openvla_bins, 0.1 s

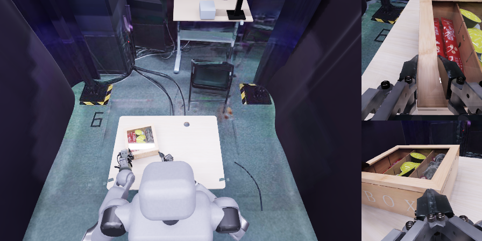R -149 220 1423, -61 -50 62, 78 -51 35, 2. L -375 203 1449, -21 -44 87, 97 -19 13, 24. Camera 1415, 1 -55 -84

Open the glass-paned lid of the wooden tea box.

128 128 128 128 128 128 5 128 125 124 125 129 127 33
